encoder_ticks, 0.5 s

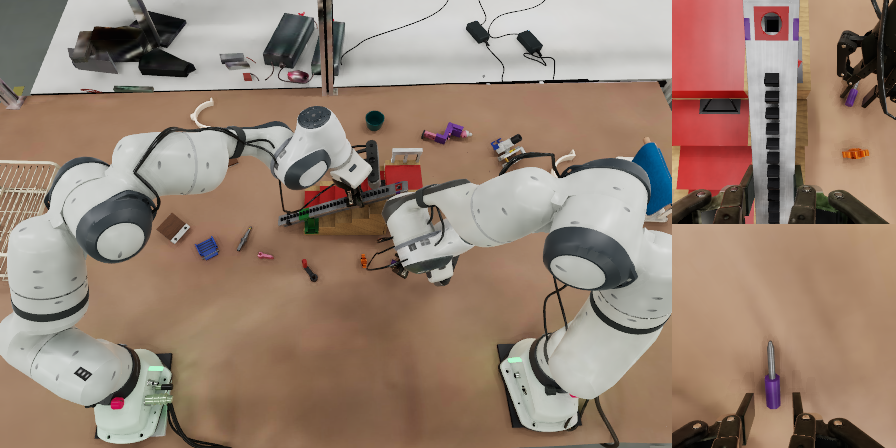R joints 37 19 19 -140 123 183 47, 301 -186 29, 15 32 -94, -90 44 1, 35. L joints -30 35 -27 -96 5 140 38, 432 -78 167, -4 -31 -95, -100 1 3, 33. Camera -157 -10 1206, 44 0 -90, -2 -100 -1
2468,2263,2262,457,3449,4128,2579,35,1707,2451,1741,958,2103,3636,2476,33

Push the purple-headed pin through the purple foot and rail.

2518,2287,2206,480,3488,4113,2538,35,1707,2451,1741,958,2103,3636,2476,0
